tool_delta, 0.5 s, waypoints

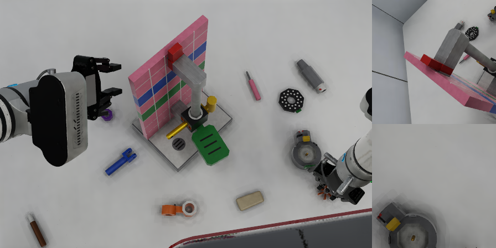R 263 808 180, 1 100 0, 75 -1 -67, 21. L -111 595 297, 49 67 56, -2 65 -76, 30. Camera 831, 0 93 36, 100 0 0

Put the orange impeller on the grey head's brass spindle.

R499499504501499499499 L500500500500500500501
